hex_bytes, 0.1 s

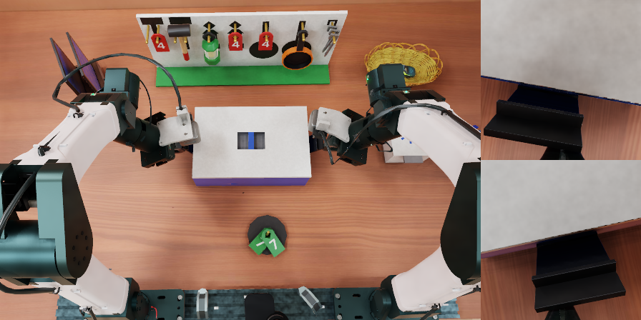R 181 734 273, -47 88 6, 21 4 98, 0. L -144 733 268, 48 88 5, 17 -3 -98, 0. Camera 795, -1 95 32, 100 1 0

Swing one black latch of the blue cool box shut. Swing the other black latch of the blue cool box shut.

8277F58028057F97FDFFF82C80A8027F97FC801FEA
